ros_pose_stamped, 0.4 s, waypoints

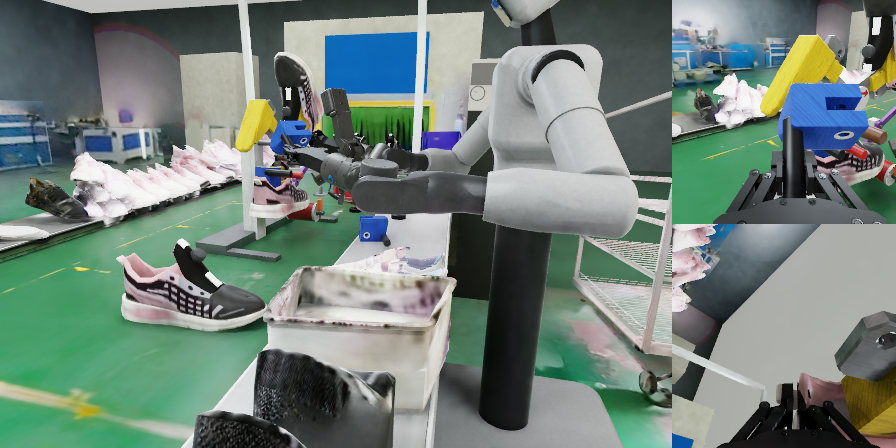R 611 -127 244, 95 -26 19, 4 69 72, 4. L 486 292 251, 80 -58 16, -59 -81 0, 17. Camera 146 1144 328, 27 -93 -25, -96 -28 1
right_pose: {position: {x: 0.6108, y: -0.1274, z: 0.2442}, orientation: {x: 0.332, y: 0.545, z: 0.214, w: 0.740}}
right_gripper: {position: 0.0040}
left_pose: {position: {x: 0.4858, y: 0.2920, z: 0.2507}, orientation: {x: 0.617, y: -0.202, z: 0.723, w: 0.234}}
left_gripper: {position: 0.0169}

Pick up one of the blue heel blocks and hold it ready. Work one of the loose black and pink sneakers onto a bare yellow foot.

right_pose: {position: {x: 0.6118, y: -0.1043, z: 0.2093}, orientation: {x: 0.393, y: 0.521, z: 0.262, w: 0.711}}
right_gripper: {position: 0.0000}
left_pose: {position: {x: 0.4858, y: 0.2920, z: 0.2507}, orientation: {x: 0.617, y: -0.202, z: 0.724, w: 0.234}}
left_gripper: {position: 0.0000}
